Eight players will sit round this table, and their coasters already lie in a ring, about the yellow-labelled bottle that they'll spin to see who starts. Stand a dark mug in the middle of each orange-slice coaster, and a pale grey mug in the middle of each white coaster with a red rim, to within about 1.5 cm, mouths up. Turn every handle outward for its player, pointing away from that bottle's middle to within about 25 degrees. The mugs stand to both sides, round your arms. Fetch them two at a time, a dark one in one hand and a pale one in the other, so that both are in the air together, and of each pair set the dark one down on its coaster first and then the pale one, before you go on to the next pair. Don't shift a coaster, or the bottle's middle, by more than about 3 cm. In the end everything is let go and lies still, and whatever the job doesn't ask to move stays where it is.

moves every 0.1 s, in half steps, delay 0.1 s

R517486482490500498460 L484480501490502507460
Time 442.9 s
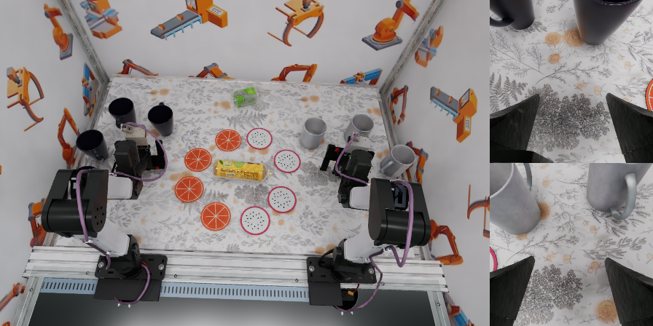C560 R588726380515541590598503482095 L421730387498546589600500502094

R535472463479502497460 L468460503479506512460
R561442436463502494464 L441420508464512521463
R574420422453498492486 L426388512454518527487
R575422400437496493492 L417392494438524529492
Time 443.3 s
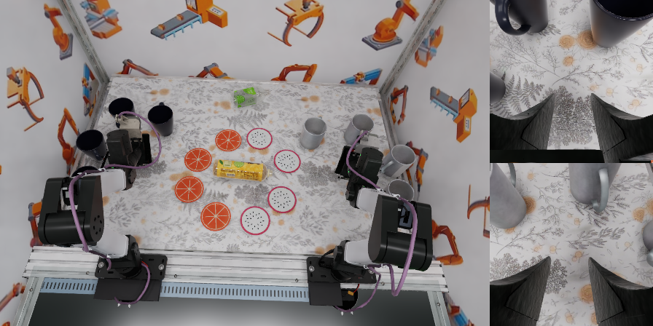C560 R596720375520548585597499478046 L413722390494554584600507503046

R569446375422492497500 L414420467420528529500
R557466357411490501500 L407454448409530526500
R552468350412490505500 L404480440402532521500
R536492365414486513500 L423520433405530511500
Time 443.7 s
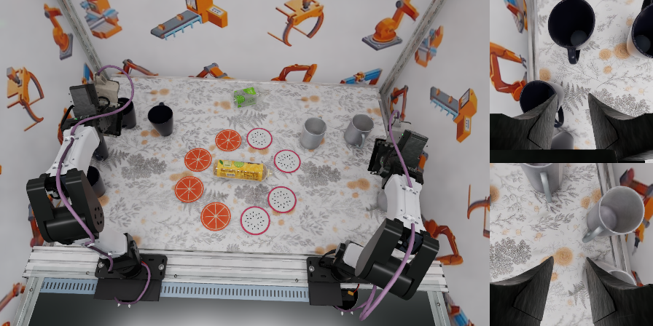C560 R613703362527568568596487475042 L395700396488571569597523493042

R524520381418486519500 L443540434412526504500
R498552413434486524500 L478556437433522498500
R484556440450488523500 L498558446450516494500
R482532463471490515500 L505536456469510495500
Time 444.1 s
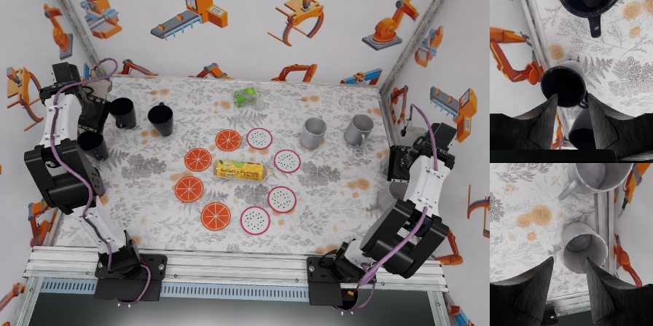C560 R620706349519589542598488482042 L385705393491591541595521476042

R492508479483494508500 L501514474481506498500
R497492488493496501500 L499502484489502499500
R499488493 L497500488492502498500
R499490493 L496498489494502499500
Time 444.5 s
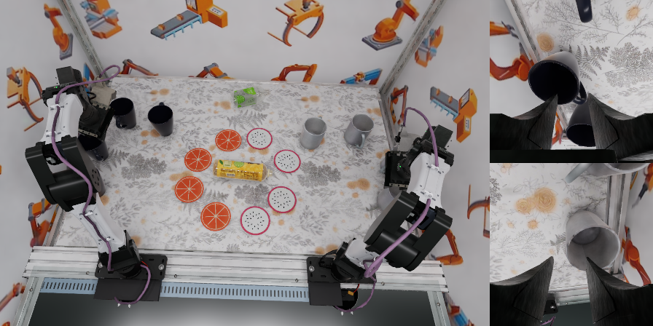C560 R618709346514593535598491485042 L386708389493594534594517472042

R499490493 L497498492494502499500
R501492494 L497498492
R500496496 L500500496
R500498496 L500502496
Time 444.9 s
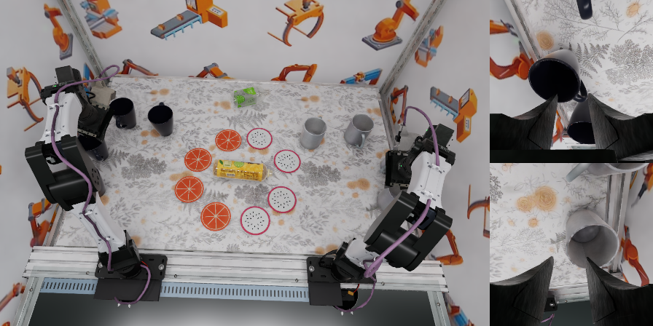C560 R618708346514593534599491486042 L385708389493594532594517471042

hold
hold
hold
hold
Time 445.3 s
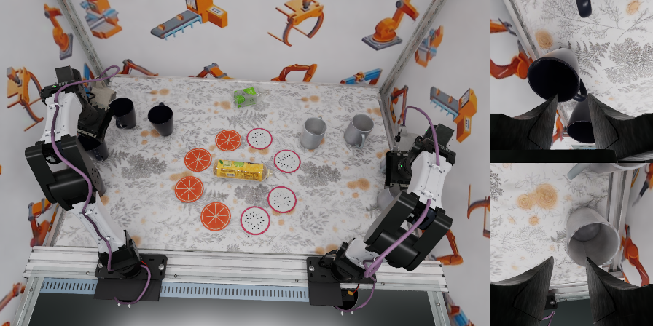C560 R618708346513593533599491487042 L385708388493595531594516470042

R505522503493500506500 L497524501494498499500
R511546505486500511500 L496550500488498497500
R506568501479500517500 L497570497483498494500
R500576496476500520500 L499576493481498493500
R495560496482500516500 L501560494485498495500
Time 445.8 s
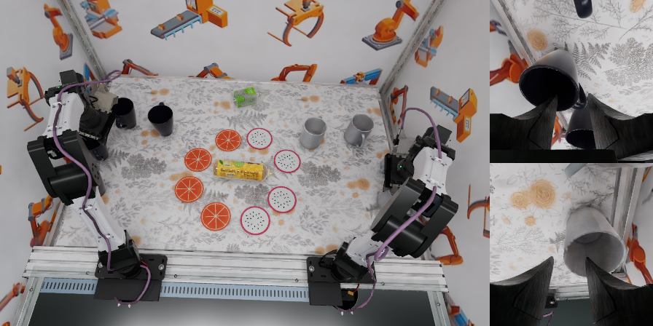C560 R619715345507597525599496487042 L385715388496597524595512470042

R497546497488500512500 L501546494488498497500
R498524499495500506500 L502528496492498498500
R499512502 L501516498
R500508504 L500510500
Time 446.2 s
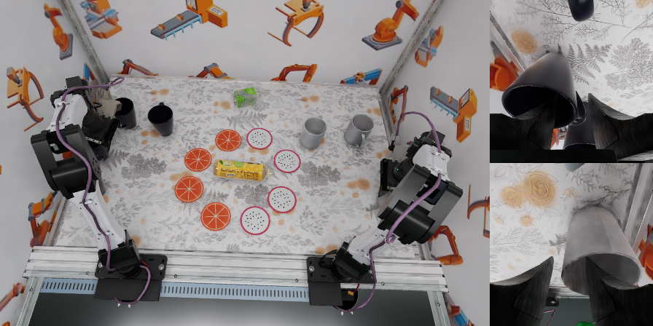C560 R619722344501599517599501487042 L385722387498598518595508469042

R500508504 L499506502
R500508504500500500487 L501506503500498500487
R498508504499500502487 L501506503500498500487
R498508504499500502478 L501506503500498500478
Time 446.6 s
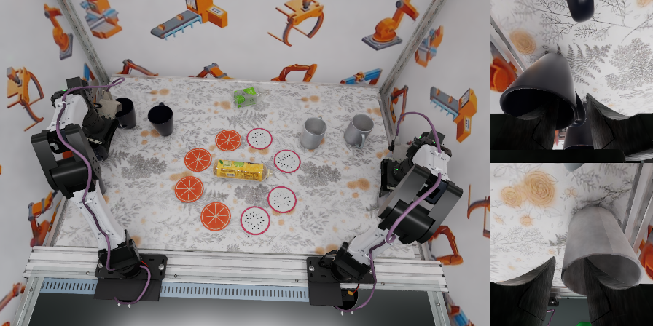C560 R619723344501599517599502487033 L385723387498598517595507469033

R498506504500500500485 L501504503502498501485
R500504504502500501491 L501502503502498501491
R498504504
R497504501
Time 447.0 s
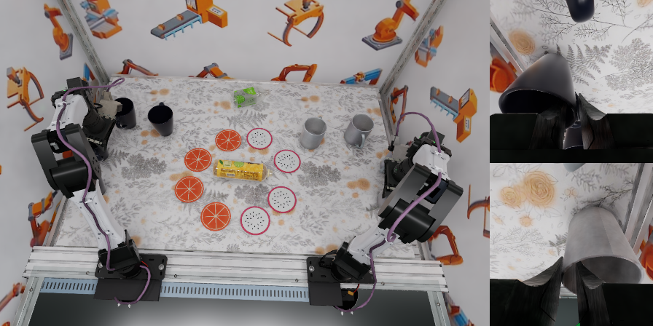C560 R619723344500599516599502487015 L385723387498599517595507469015

R499504502
R499504502500500500485 L501502498500498500485
R497504501500500500485 L501502498500498500485
R498504499500500500491 L502502496498500499490
R498502499500500500491 L502502496498500499490
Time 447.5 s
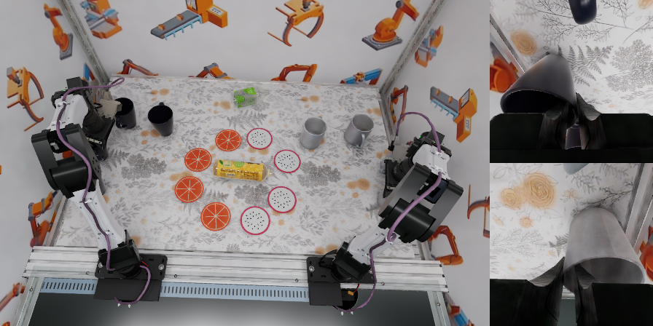C560 R619723345500599516599502487010 L385723388498598518595508469011

R499502497500500500491 L503504495498500499490
R501474503510500493491 L502474501508500502490
R506446507518500484491 L498444504515500505490
R473418516515488487491 L535418486514508504490
R443390524511474490491 L571392467512520503490
R398396539501456498491 L607390446508530502490
R367414540492444503491 L633404427502540501490
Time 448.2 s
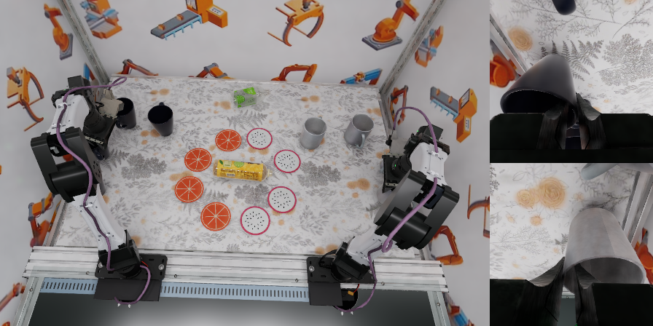C560 R614716348502598521600499495010 L390717385498598520594509466011

R352438535489440504491 L640434411496542500490
R350454530488438503491 L636456402494542499490
R355462532490438502491 L632464400496542500490
R361468539493438501491 L627462402499540502490
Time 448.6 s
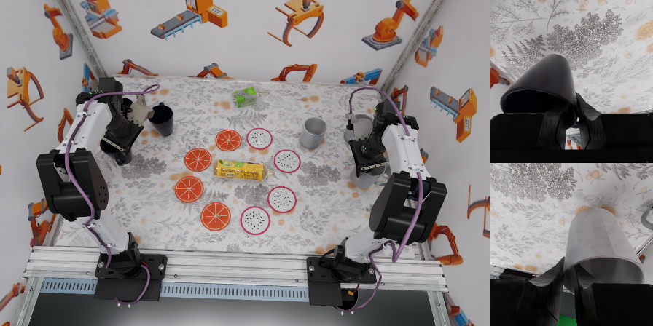C560 R590708358494598517595501530010 L414710373503598517583507445011

R361470544497438501491 L625460406504540502490
R360470545500436500491 L622464407505538503490
R362472546506436501491 L619470405505536503490
R362474546513436501491 L617472404504534502490
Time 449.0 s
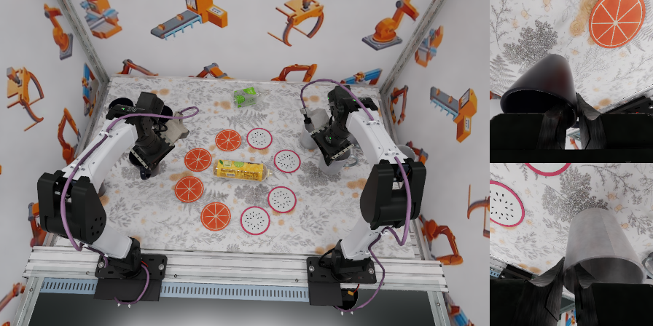C560 R566707367489599513579501561010 L438707358509599515566506425011

R374482543518440504491 L614474405507534499490
R384486546523444506491 L612476406508532497490
R409504544523456506491 L611480408512532492490
R427516548525464507491 L613480413516530485490
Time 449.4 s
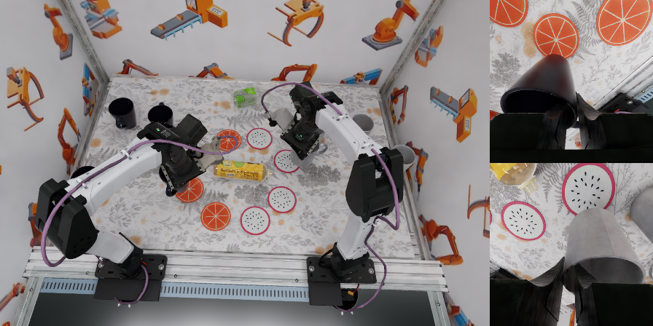C560 R547708372484598512557499582010 L460706342513598512544505411011

R455520541517478506491 L608488424519526478490
R476524528507488503491 L606490439523524469490
R488516516502492501491 L588502462523516469490
R491504509504494502491 L579512477522512473490
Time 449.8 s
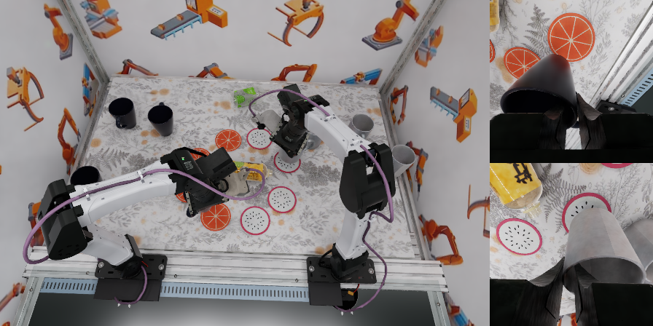C560 R541713376482597514549496587010 L476708326521597511526506404011

R491490509505494503491 L553516500516504483490
R491484509507496503491 L536516512510500492490
R490484508507496503491 L526506521509498495490
R490484508507496503491 L518500517509498495490
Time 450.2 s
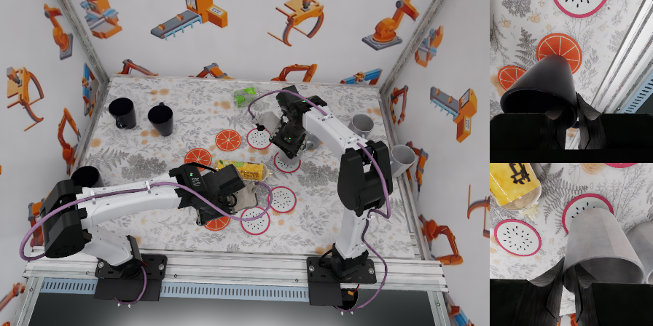C560 R541715376483598513548497588010 L482713323525596513522508403011

R490486507507496503491 L515492516510498493490
R490486507507496503491 L513488515508498493490
R493486506505498504491 L513488515508500493490
R495486502 L512488512508500493490
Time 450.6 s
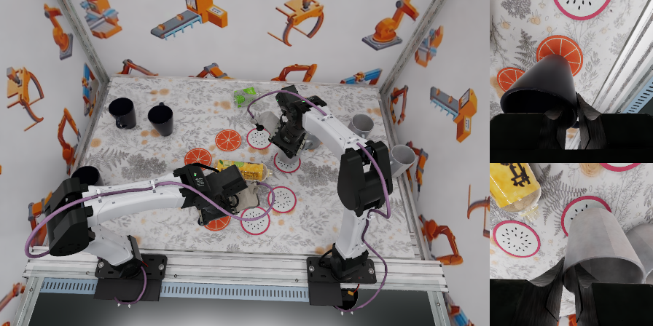C560 R540715377482597514547496588010 L483714323524596513523508403011

R497486503 L510488511507500494490
R499486502 L508490510506500496490
R499488502 L506490507504500495490
R499488502 L505490504
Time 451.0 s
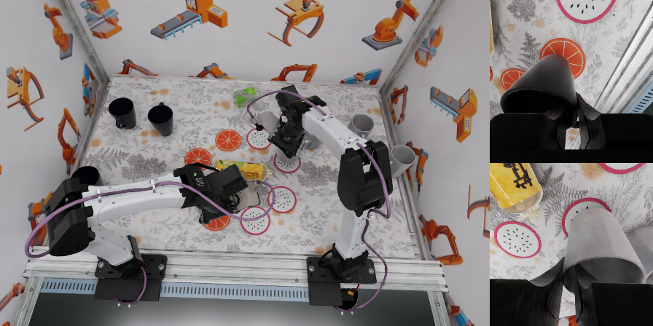C560 R540715377481597514547496588010 L483713324525596516523510403011

R501488503 L505490503
R501490503 L504492502
R501494503 L502492501
R501496503 L502492501
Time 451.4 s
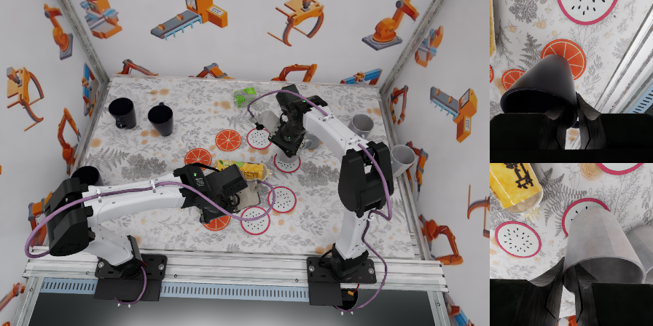C560 R540713377481597515547496588010 L484713325526595516523510403011

L502492501
L502494501
hold
hold
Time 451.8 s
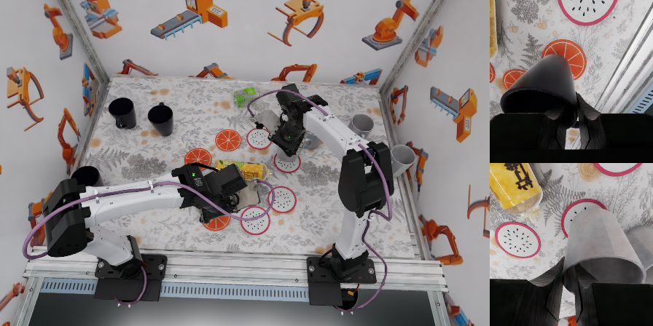C560 R539713377480597516547495588010 L484713325527595517523510403011

hold
R502502496 L507516499497502507490
R502502496 L511534496493504515490
R502502496 L509548495491504520490
R502502496 L501558494489504524490
R502502496 L495556491490504522490
R502502496 L495548491491504520490
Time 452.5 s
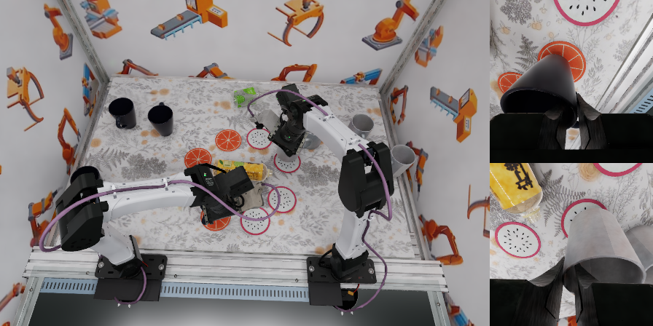C560 R539713377480597516547495588010 L485718325519597513522509403011

R503522495493500497491 L493544490492504518490
R503540493487500494491 L493540490492504518490
R504556491484500492491 L493528492494504513532
R507570490480500491491 L494518493496504509532
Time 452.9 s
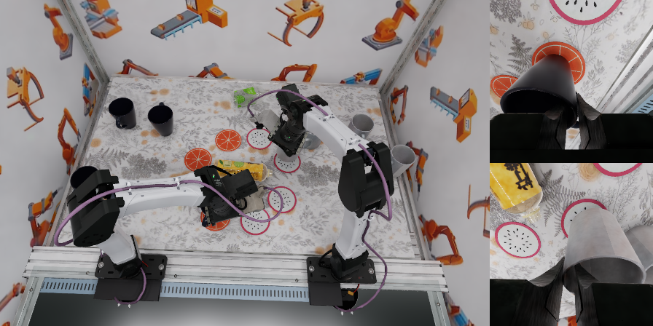C560 R539713377480597516547495588010 L484722325514598511522508403013

R508580488476500489491 L494512493497502507526
R508580488476500489491 L493508490497502505500
R509572486478500490491 L497480492500502496500
R509566486480500491491 L499452493505502485500
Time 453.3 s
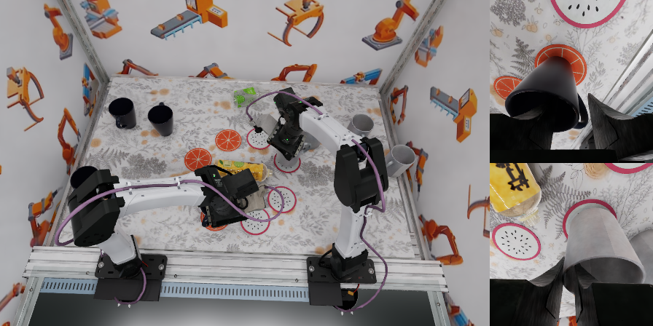C560 R540719377483598510546499589010 L485722325515598513522509403042

R507562485482500492491 L487410499512500470500
R507562485482500492491 L475386502516498461500
R508554488484500492533 L423410513514490474500
R507544490487500494533 L375450522509484495500
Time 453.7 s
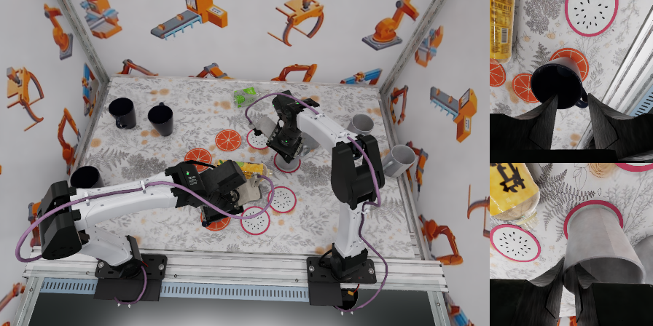C560 R540722376484599506547502589013 L486704327537590523526514404042

R507532490489500495525 L337500528501478518500
R504524491493500497500 L323532521495478531500
R503498495500500500500 L321542516490480535500
R500470500508500502500 L325540512489482534500
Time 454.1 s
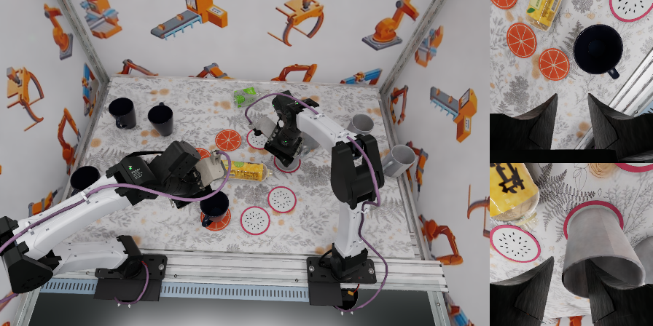C560 R540723376484599506547502589041 L464694336537585538543521412042

R504426506523504508500 L331538508489484533500
R507392510532506512500 L337540504488486532500
R537404535534530516500 L346540499485488528500
R565434559531552519500 L354540501485490524500
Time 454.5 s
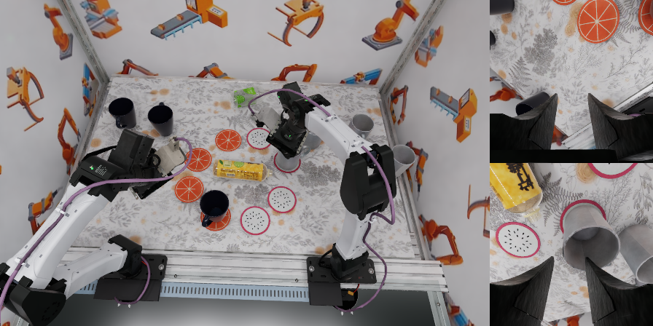C560 R540707378478595522547491588041 L434694343515586549558533426042

R590480586522572519500 L361540504484492519500
R597508595517582521500 L369540508487494514500
R593518598518584524500 L376544515487496509500
R594520605519586526500 L381548529489498504500
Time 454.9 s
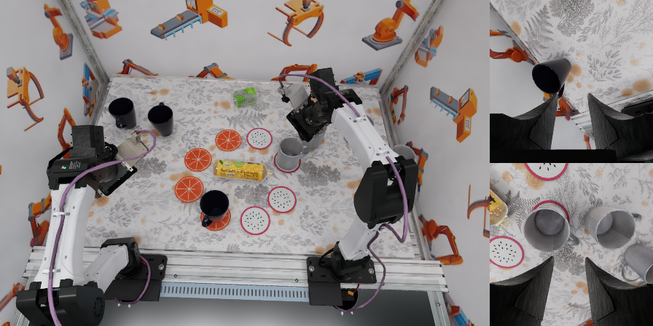C560 R554697388479587544574485566041 L406694345492586550567541439042

R598528607517588525500 L403560534488502497500
R599538610515588525500 L421566538486506491500
R584562600508578521500 L461566533486510487500
R573578591503568517500 L491566524484512482500
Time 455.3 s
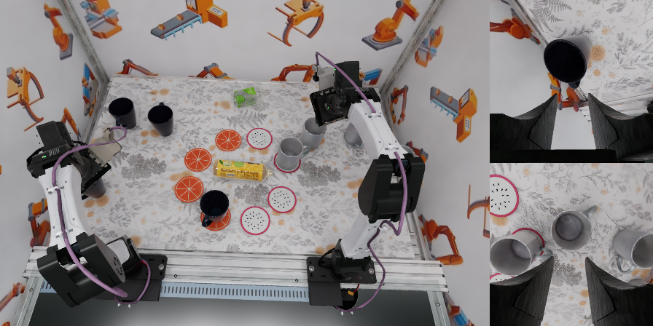C560 R569695401490579560595490529041 L387701347485590541571539441042

R548586564497546512500 L509546518491512482500
R528588544492530507500 L515534511494510484500
R516570527492518503500 L516524508498508486500
R512558521493514501500 L517524506498506486500
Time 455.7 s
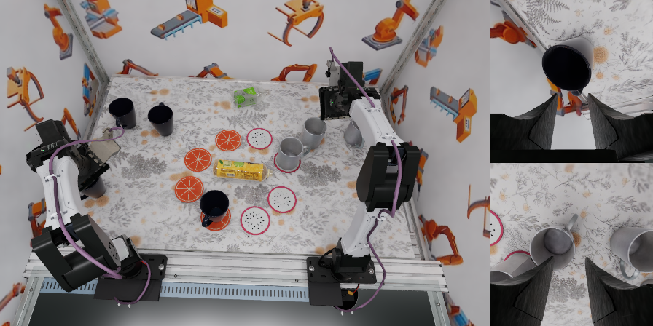C560 R575702408497579561599496510041 L385705349488592538570535438042

R513550519494512499500 L518524504496506485500
R513550519495512497500 L518524504496506485500
R513550519495510497500 L515522500495504487500
R513552519495510497500 L512516499497502492500
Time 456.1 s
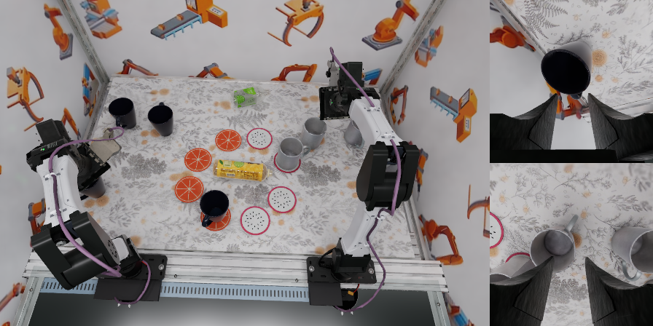C560 R575702409497579561600497508041 L386706350491592538570533437042

R511546514494508499500 L508510497498502495500
R507530508496506498500 L507508494
R505512503 L505508494
R504502502 L503508493
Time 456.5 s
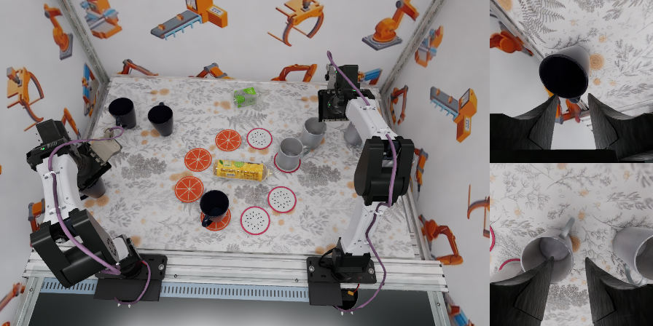C560 R576708411500580559600496505041 L387706351494592539570531436042

L503508493
R500504496 L503508493
R500504496 L501506494
R500504496 L500504496
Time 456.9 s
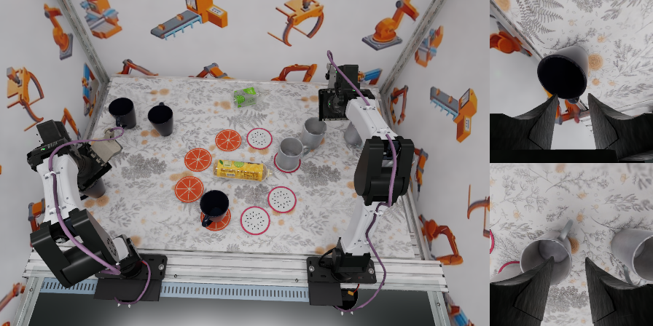C560 R576708411501580560600496504041 L387707350495592538570531436042

R500506496
R500504496
R500504496
R500504496
R500504496
R500504496
R500504496
R500504496
R500504496
R499502497
R499502497
hold
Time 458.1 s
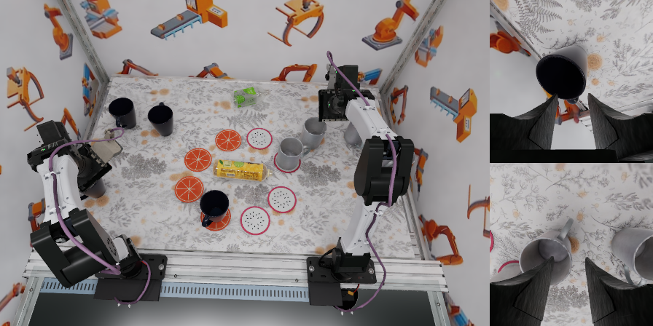C560 R576708411501580560600496504041 L387707350495592538570530436042

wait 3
R499524497493498501500 L501524498487498494500
R498548495487498500500 L501548498478498490500
R499568493481498502500 L503566495472498485500
R500582491479498502500 L503566495471498487500
R498570490481498502500 L503550495478498490500
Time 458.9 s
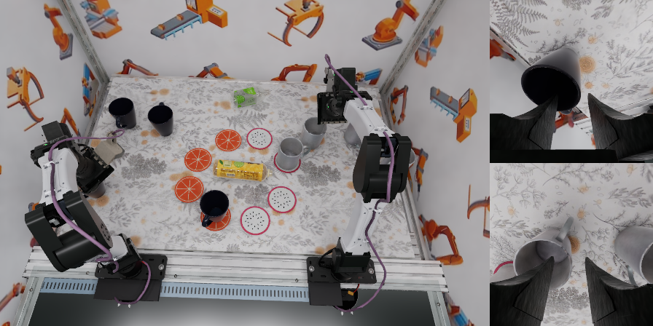C560 R576714411501583556600496504041 L387716350501596526572518433042

R498556490486498502500 L502538496482498492500
R496536494490498502500 L499518497490498498500
R496526494492498503500 L500508500
R497520497495498502500
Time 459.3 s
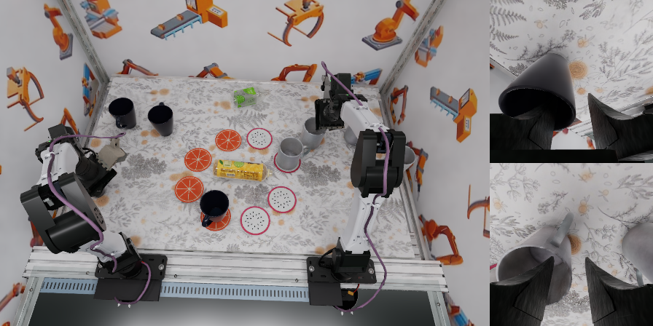C560 R576722410501586550600496504041 L388723348506598517573507432042

R497518497495498502500 L499500502497500501500
R497516497495498502487 L497500501497498501487
R497516497495498502487 L497500501497498501487
R497516497495498502478 L498498504499498502478
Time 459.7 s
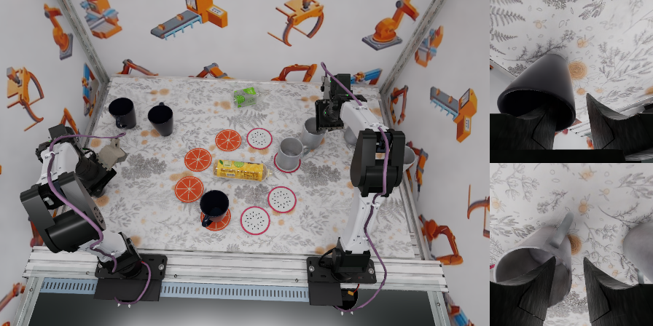C560 R576722409501587550600496504033 L388723348507598516573506432033

R495514496495498502486 L498498504499500502486
R497510497497498503492 L497498503499498502491
R496504498 L497498503
L497496503
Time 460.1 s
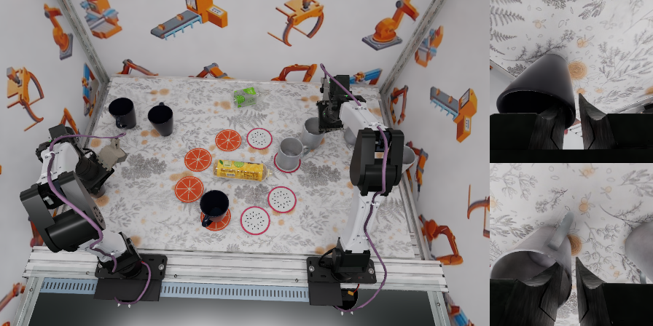C560 R577724409501587548600497504015 L388723348507599516573506432016

L498496504
R498500499498498499485 L498496504500498500484
R498500499498498499485 L498496504502500501484
R498500499498500499490 L499496502502500501490
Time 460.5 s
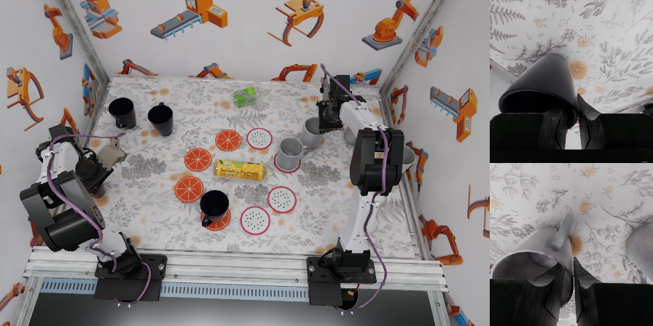C560 R576724409500588548600497505010 L388723348506599515573506432011

R498500499498500499490 L500498500500500500490
R498500499498500499490 L500498500500500500490
R499470502506500501490 L497470505513500506490
R500440504513500500490 L495442511525500514490
R467406518511500501490 L527412513521510512490
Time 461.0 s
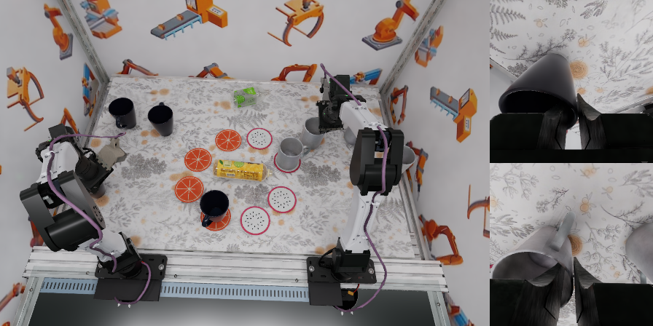C560 R576724409500588548600497505010 L388723348506599516573507432011

R437374531507500499490 L559390514515520507490
R393368550509500500490 L606408509500534500490
R352392557509500500490 L630434501491540496490
R335436518502500501490 L646460484489542495490
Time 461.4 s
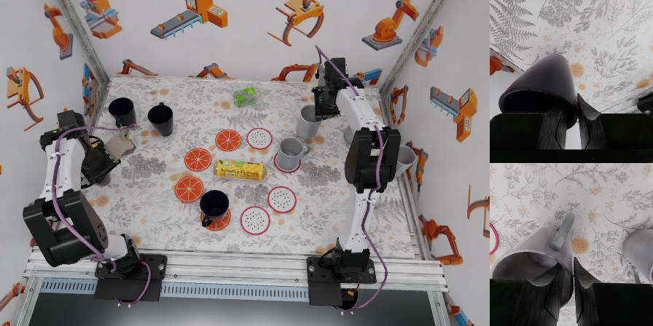C560 R567710415499587550600496508010 L399710352506598520563512423011

R339464487497500501490 L647468478491542496490
R361468467505502504490 L645466481499540497490
R378456472519504507490 L644464489507540499490
R409466493531506510490 L640468497515538496490
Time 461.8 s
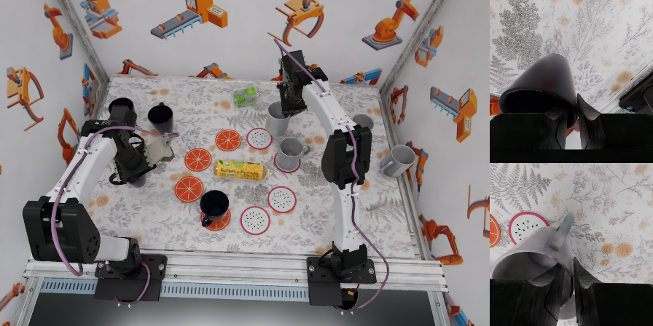C560 R540709413495589545599497516010 L426707349513599509537503407011

R429474507538508513490 L639472500520536494490
R456458528541510512490 L627480506530530487490
R473438549541510512490 L621488519541528479490
R479414559542510513490 L597508529541518477490
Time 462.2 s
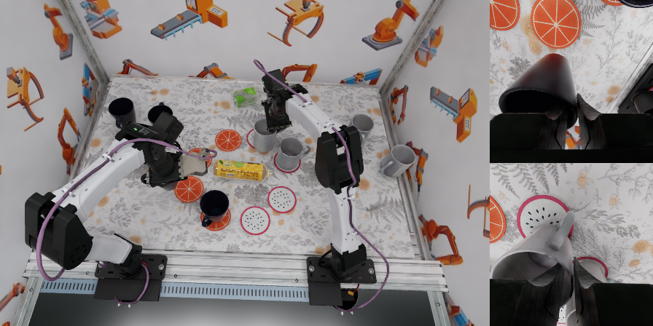C560 R531721406496591541598496518010 L448706345517598508512506401011

R483412552538510513490 L573528527536514479490
R485416542534508511490 L542534528523504489490
R487418538533508511490 L526528530513500495490
R488418536531508510490 L520512533513498495490
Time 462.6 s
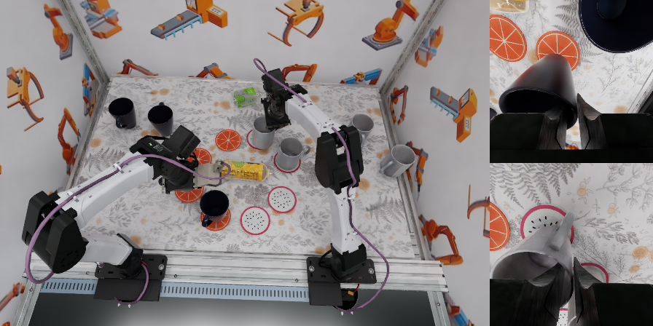C560 R530720408495589544599497517010 L457711344523596514504514401010

R488418536531508510490 L515506529511500494490
R488420532529506509490 L513500524511500494490
R487426527526504510490 L512498521511500494490
R488444521521502507490 L510498520511500494490
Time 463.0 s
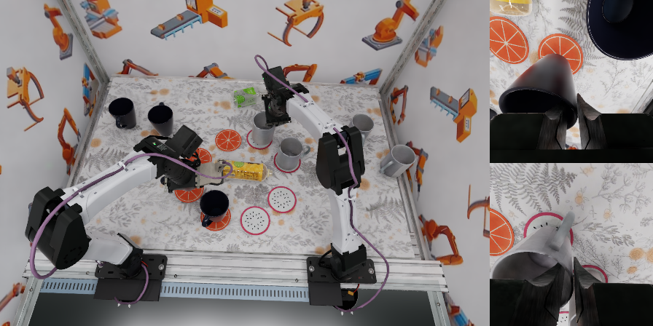C560 R530716411496586550599497514010 L458712346522596515505514401010

R490470513511500505490 L510498520511500494490
R494500504 L509498518511502494490
R496516498 L508498512509502495490
R499518497 L503498508505502498490
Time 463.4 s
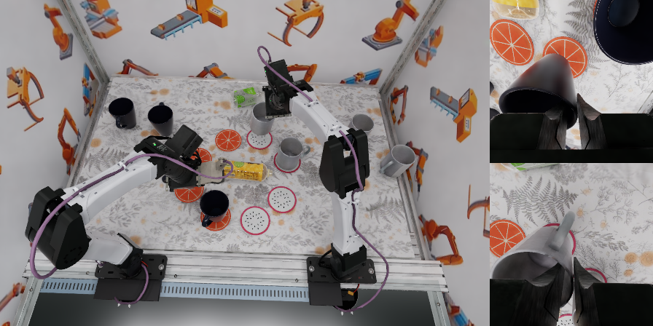C560 R529708413493581558599499513010 L459713348524595518506517402010

R499518497 L502494505
R499516497 L501494503
R499516497 L500494500
R499516497 L500496500
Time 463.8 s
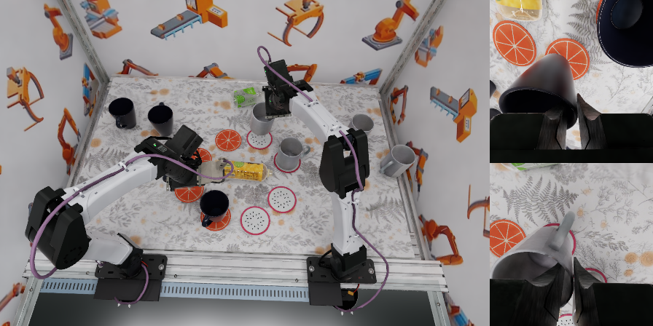C560 R529708413493581558599499513010 L459713348524595519506518402010

R499516497 L500496500
R499516497 L500496500
R499514497 L500496500
R499514497
R501510498
R501504498
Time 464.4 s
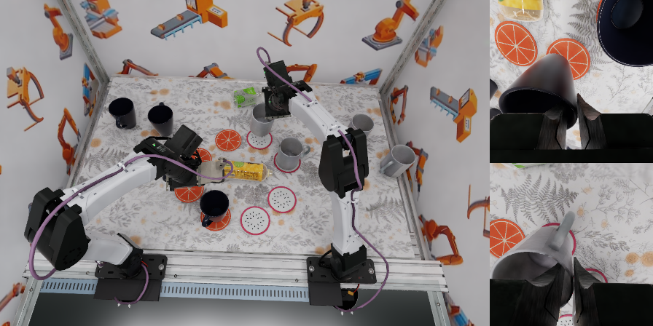C560 R529709413494582557599499513010 L459712348525595519505519402010

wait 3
R495500496 L499518497494500504490
R492500494500498500490 L498536495487500509490
R492500494 L497550492481500513490
R494500495 L495564491476500518490
